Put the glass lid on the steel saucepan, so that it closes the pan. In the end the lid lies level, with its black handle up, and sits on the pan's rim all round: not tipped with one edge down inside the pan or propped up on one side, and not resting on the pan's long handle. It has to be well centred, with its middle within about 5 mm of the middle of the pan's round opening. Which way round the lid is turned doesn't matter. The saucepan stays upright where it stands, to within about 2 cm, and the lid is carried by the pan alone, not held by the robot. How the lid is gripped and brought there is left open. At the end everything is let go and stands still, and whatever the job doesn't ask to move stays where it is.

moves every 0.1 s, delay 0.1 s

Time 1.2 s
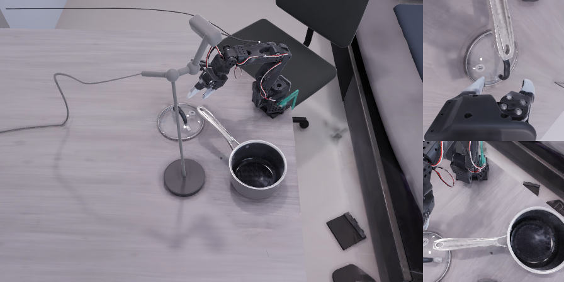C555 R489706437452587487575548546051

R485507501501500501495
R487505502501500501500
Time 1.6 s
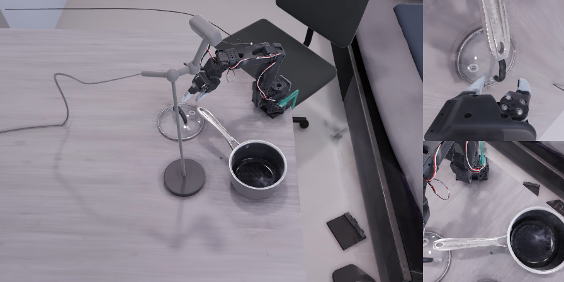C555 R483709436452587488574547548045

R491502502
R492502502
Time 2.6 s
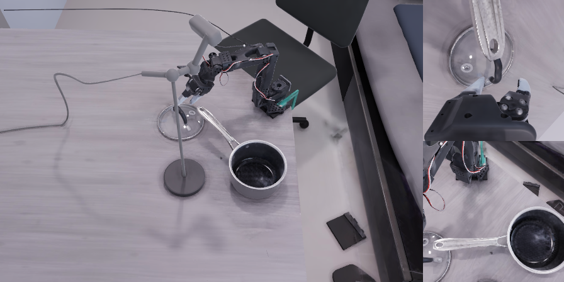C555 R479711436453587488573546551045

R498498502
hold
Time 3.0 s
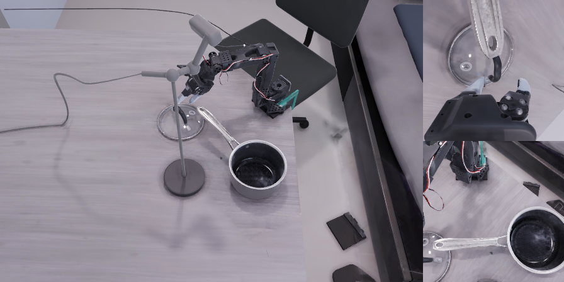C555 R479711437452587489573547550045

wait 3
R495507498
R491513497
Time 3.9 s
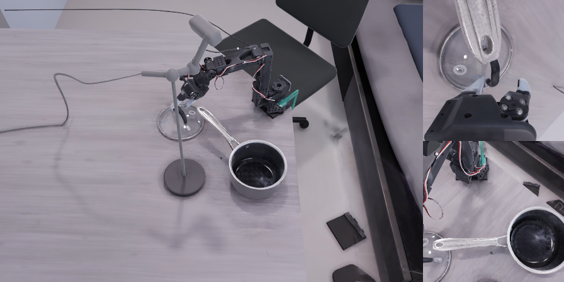C555 R475715436451586489572548550045

R498505497
R498505496500499500489
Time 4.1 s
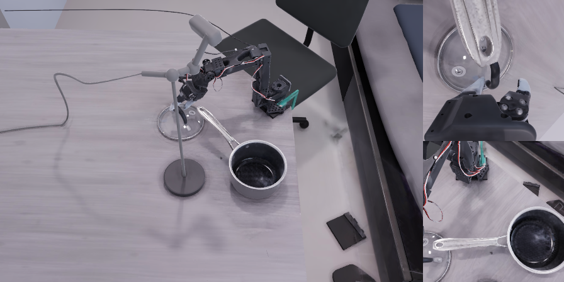C555 R474717436451587489573547550045

R496505496500499500489
R495505496500499499493
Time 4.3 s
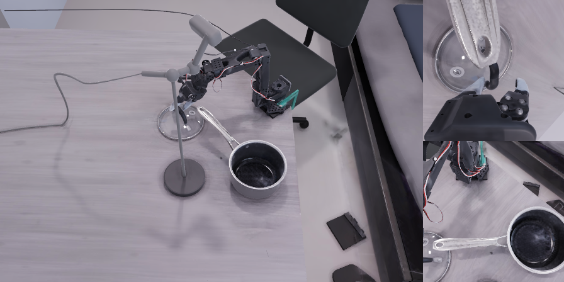C555 R473717435451586489572548550038

R495504496
R498503497500499499465
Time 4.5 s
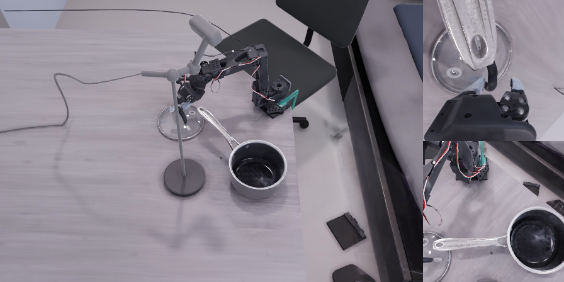C555 R472718435451586489572548550034

R501502498500499500465
R501500498500499500477
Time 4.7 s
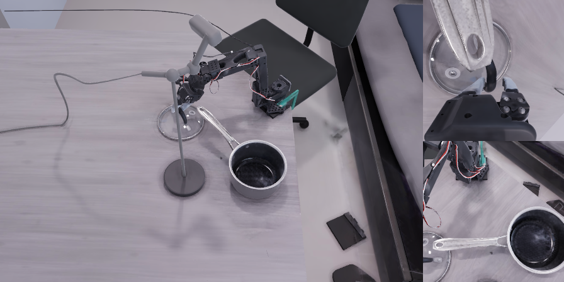C555 R471718435450586489572548550018

R501500498500499499488
R501501498500499499488
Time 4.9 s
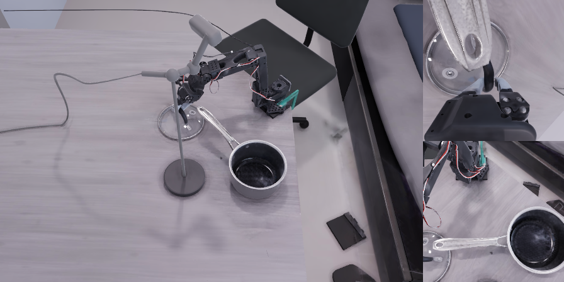C555 R471718435450586488572549550013

R502502498500499499488
R501501498
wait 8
R497480508499504503490
R493458516498507507490
R496450527499511507490
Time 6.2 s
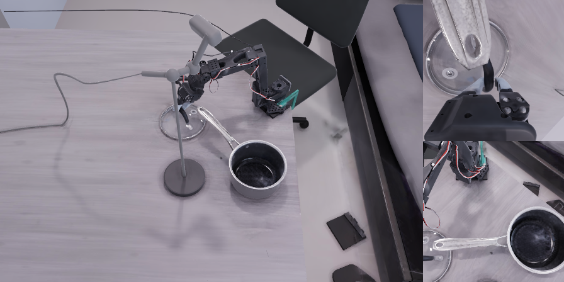C555 R472717435454588490574544550013

R497442535499514509490
R503443534499514509490
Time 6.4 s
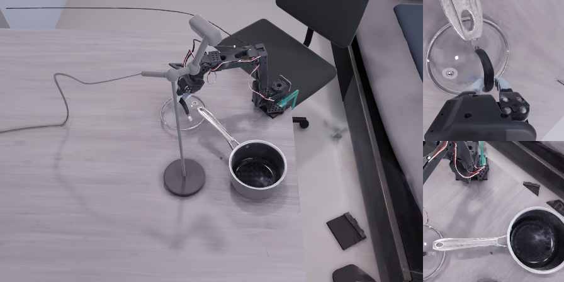C555 R472708441453588493577545545013

R508447532500513507490
R513450520500508510490
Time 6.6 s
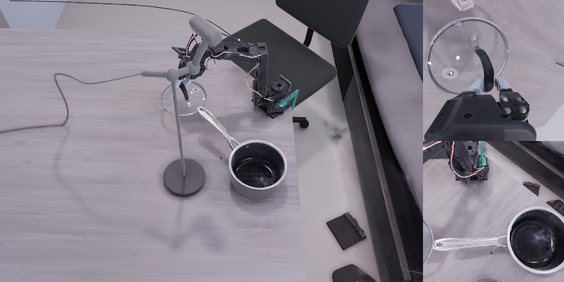C555 R474699447452588497580545539013

R514455510499505513490
R515467491499496510490
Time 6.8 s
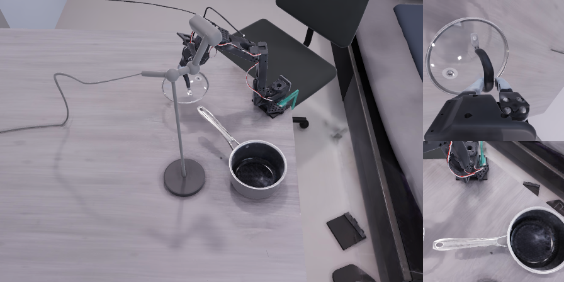C555 R476691450449586499580548535013

R514472477499490511490
R509481480499491508490
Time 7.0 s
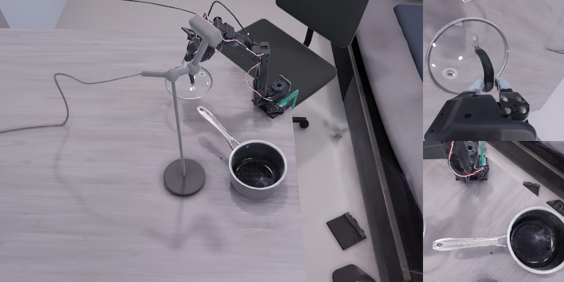C555 R478687449447585499579550536013

R509487479499490506490
R510491473499487504490
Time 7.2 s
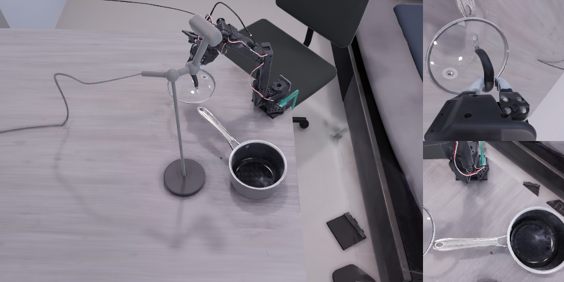C555 R481685443446584493574551543013

R509492476499489504490
R510494477499489503490
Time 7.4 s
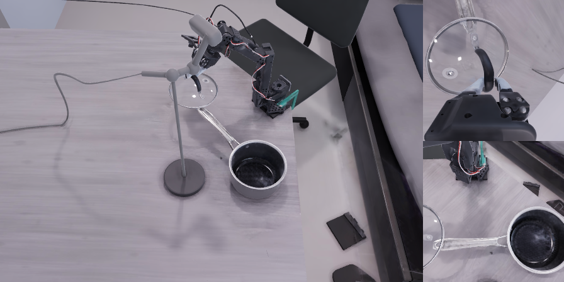C555 R483685437447584488569551551013

R513494472499486502490
R511493476499488502490
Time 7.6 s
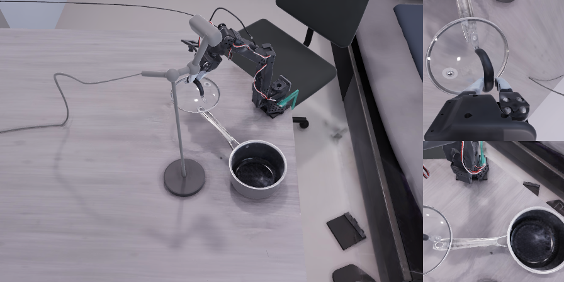C555 R485685432449585484565550557013

R511493478498489503490
R513495473498487503490
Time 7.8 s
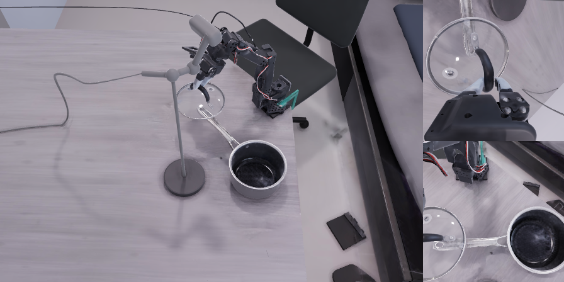C555 R487685427452585480560549563013

R512496477498489502490
R513496479498489502490
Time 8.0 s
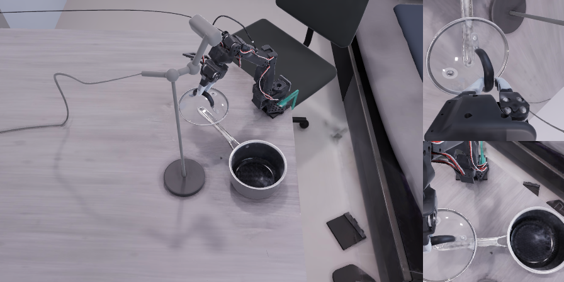C555 R490685421455586475554548569013

R516496474498486503490
R514496478498488503490
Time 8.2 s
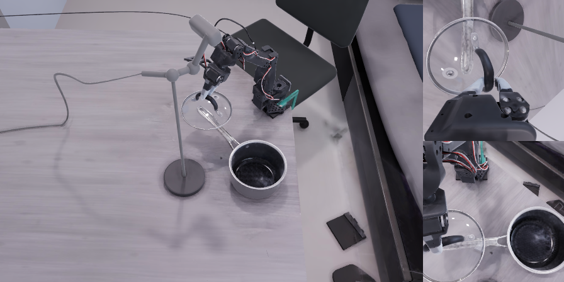C555 R493686417457586472548548573013

R513496480498489503490
R517497475497487502490
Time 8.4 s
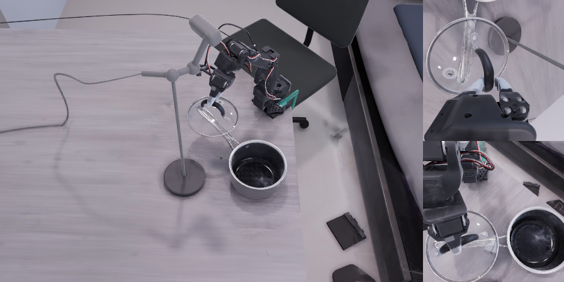C555 R496686413460586469542547577013

R515497478497489502490
R515496479496489503490
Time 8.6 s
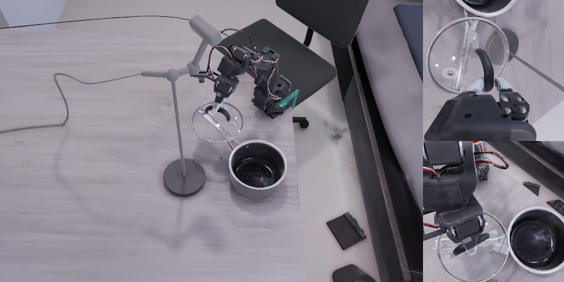C555 R500687407465587465534546582013

R519497475496486504490
R517496479496488503490
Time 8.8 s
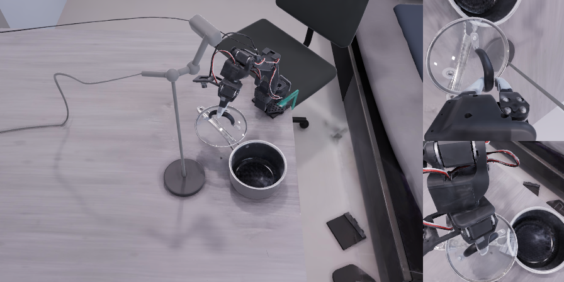C555 R504687403468587462526547584013

R517497481496489502490
R520498477496488502490
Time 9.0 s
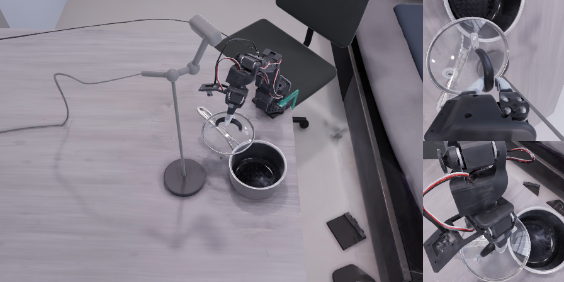C555 R508688399471587459519547586013

R519497479496489502490
R519499481496489502490
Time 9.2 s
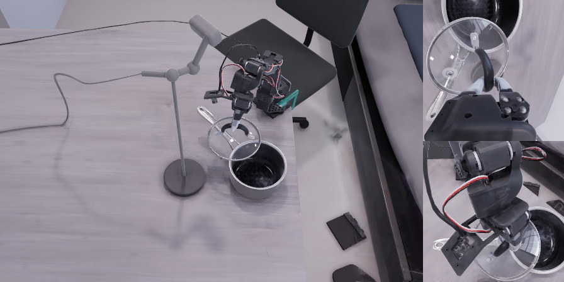C555 R512690395476587457511546588013

R520497480495489502490
R521498480495489502490
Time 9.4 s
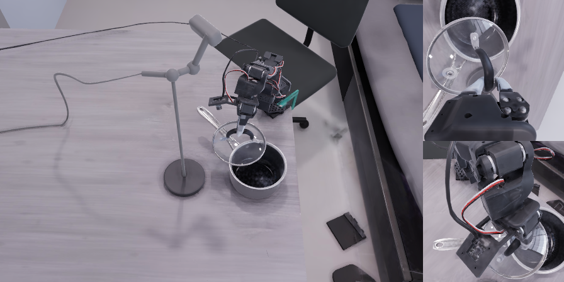C555 R516691391479587455504546589013

R516500485495492501490
R512498488494494502490
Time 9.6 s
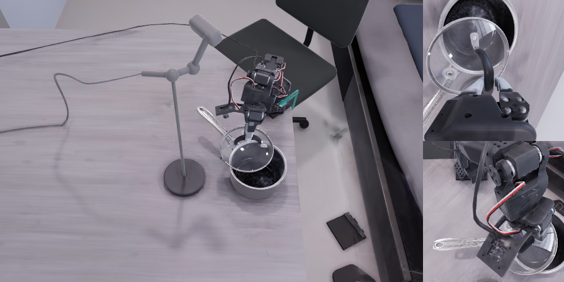C555 R521692387483587454497546589013

R511498492496495501490
R508495493494497501490
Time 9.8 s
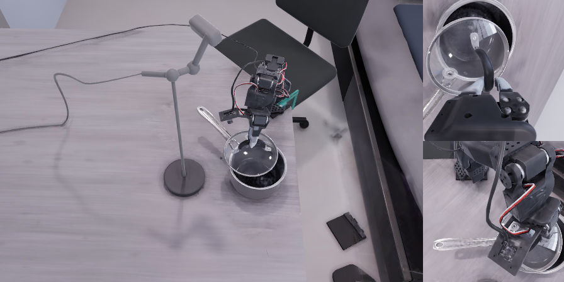C555 R523694386485587453492546589013

R506496494495497501490
R505495495495498501490
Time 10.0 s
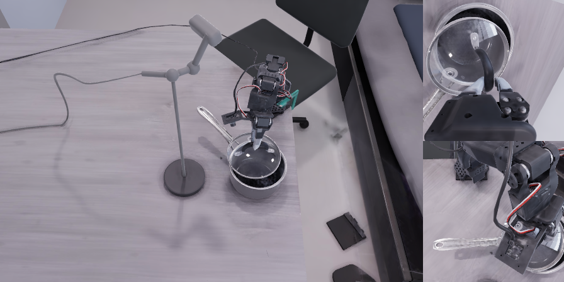C555 R525695385486587453490546588013

R504494494495498501490
R504494494495498501490
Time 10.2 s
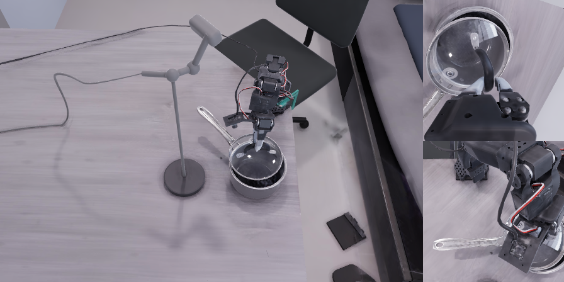C555 R526695384487587453488546588013

R505495494495498501490
R503493495494499501490
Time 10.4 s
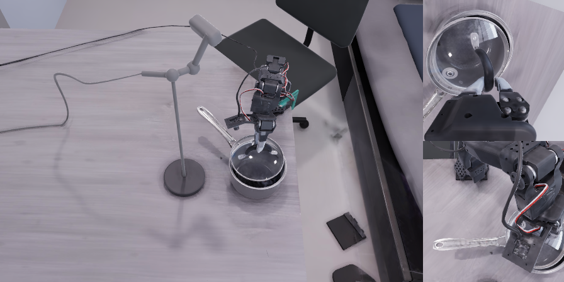C555 R527696384488587453487545588013

R500493497495500501490
R498492498495501501490
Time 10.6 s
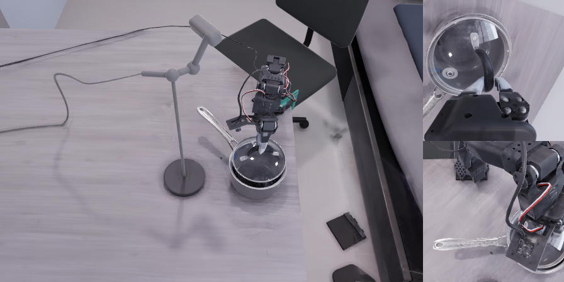C555 R529696383489587452485546587013

R498492497495501501490
R498492498495501501490
R498492498495501501490
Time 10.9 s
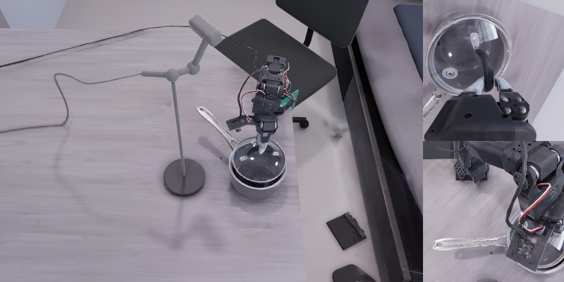C555 R529696383489587452485546587013

R499493499496501501490
R499494500497501501490
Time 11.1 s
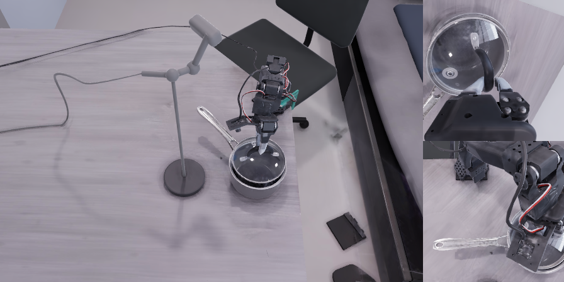C555 R528696382488586451485547587013

R499496499
R499498499
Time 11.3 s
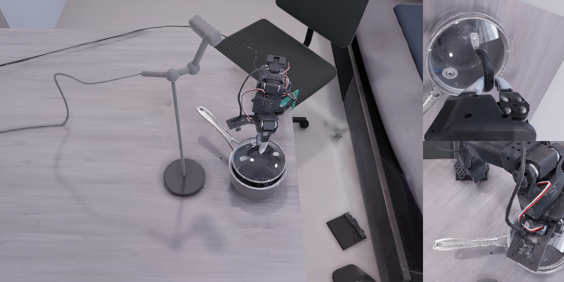C555 R528695382488586450485548586013

hold
hold
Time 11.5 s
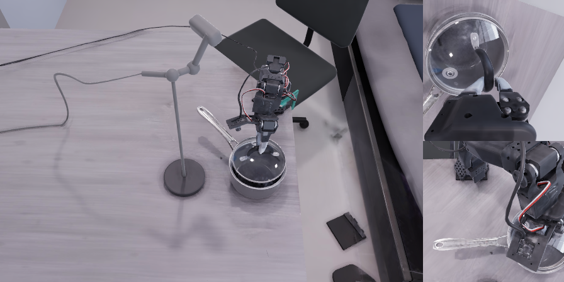C555 R528695382488586450485548586013

R500501497499500500490
R499504493498499501490
R499508495
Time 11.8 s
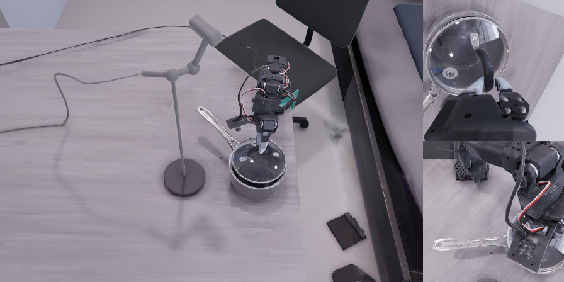C555 R528694381488584447485551585013

R500512499
R500513503505500499490
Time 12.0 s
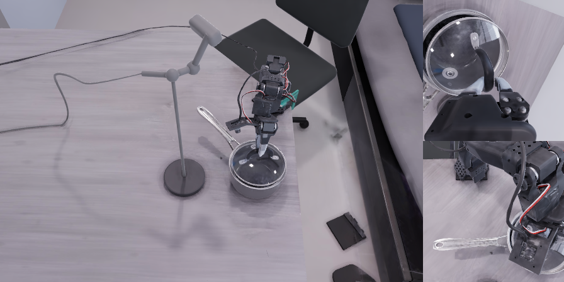C555 R528696380488584447485551584013

R501509503504500499490
R501508503504501499490
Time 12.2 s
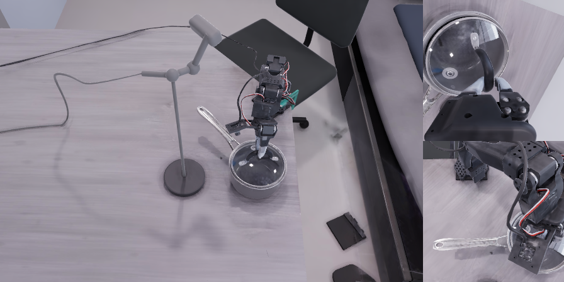C555 R528698381488585449485550585013

R501509503505501499490
R501512504506500499490
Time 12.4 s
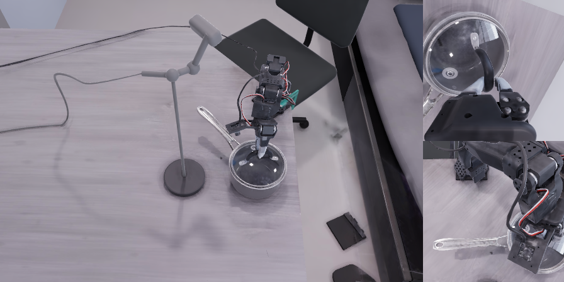C555 R528698381488585449485549586013

R501512504506500499490
R501509503505500499490
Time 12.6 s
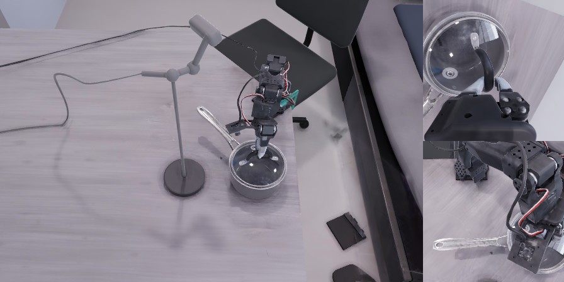C555 R528698381488585449485549586013

R500509503505500499490
R501508503505500499490
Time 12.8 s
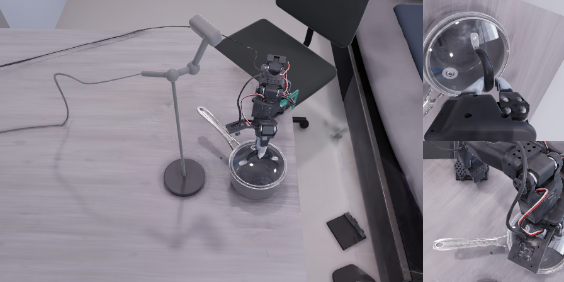C555 R528698381488585449485549586013

R500509503505500499490
R500509503505500499490
R500507502504500499490
R501506501503500499490
R500505502
R500503501
R500503501
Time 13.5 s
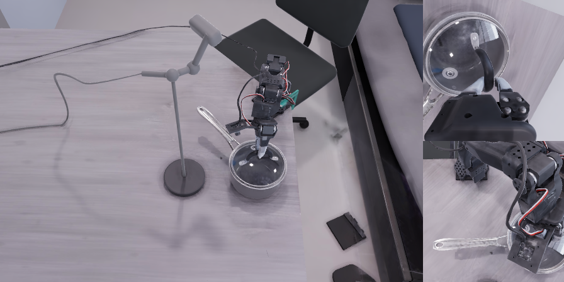C555 R528698381488585449485550585013

R501502501
hold
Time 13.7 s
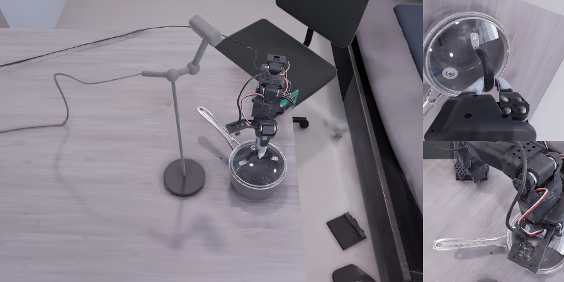C555 R528698381488585449485550585013

hold
R500499500500500500520
R500498500500500500520
R500494504500500500523
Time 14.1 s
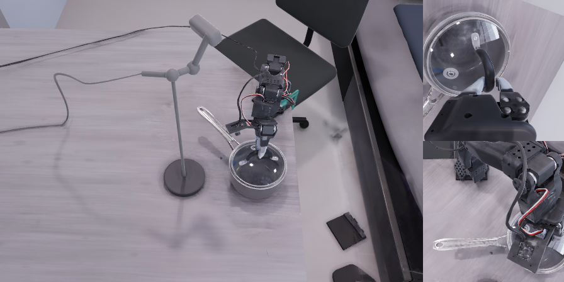C555 R528699381488586450485548586021

R500488507498501500511
R502472515496501501505
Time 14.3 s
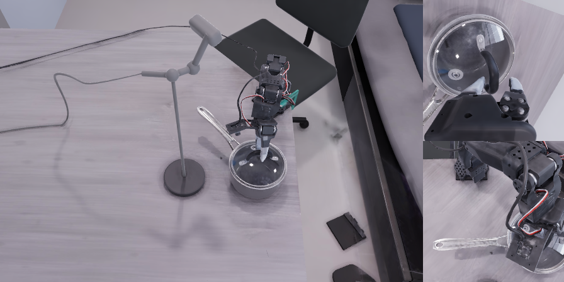C555 R529699383489588453485545588034

R504458521495500501500
R503467511494500501500
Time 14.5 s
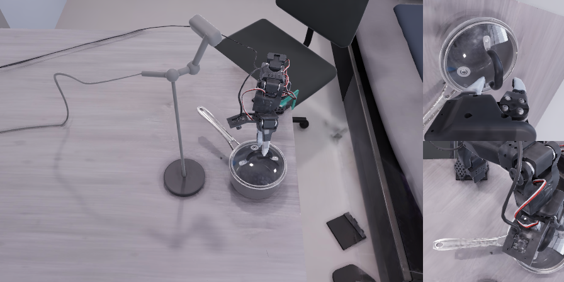C555 R529694387489588454485544589037

R501486501495500501500
R500495499497500501500
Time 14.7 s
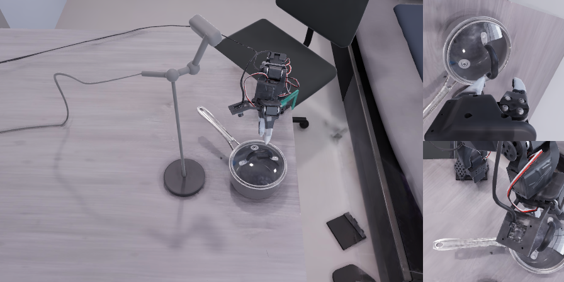C555 R530689389488586451485547587037

R499496499497500501500
R499496499497500501500
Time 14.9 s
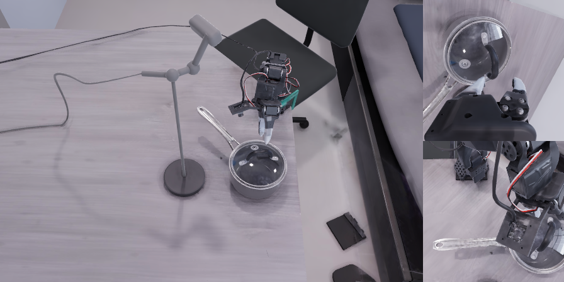C555 R530689389488587451485547587037

R500496498
R500497499
R500498499
R499498499
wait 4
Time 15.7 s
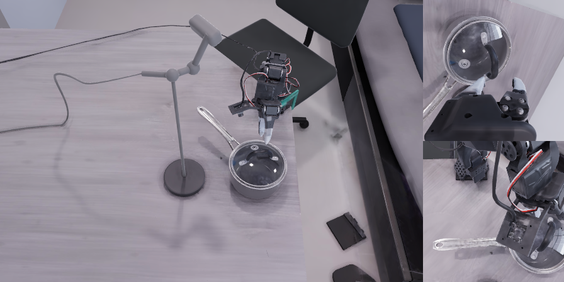C555 R530689389488586451485547587037

hold
hold
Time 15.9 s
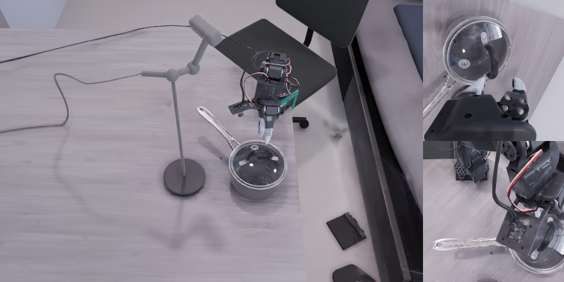C555 R530689389488586451485547587037

hold
hold
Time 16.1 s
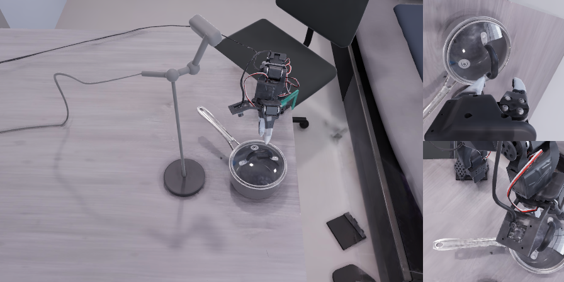C555 R530689389488586451485547587037

hold
hold
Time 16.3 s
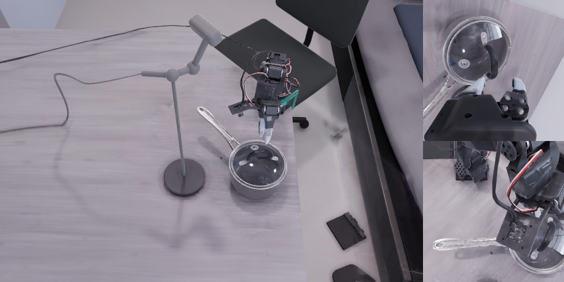C555 R530689389488586451485547587037

hold
hold
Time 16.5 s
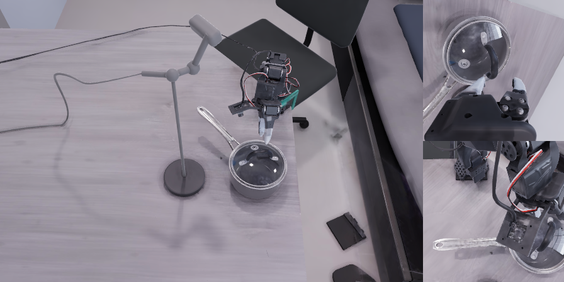C555 R530689389488586451485547587037

done
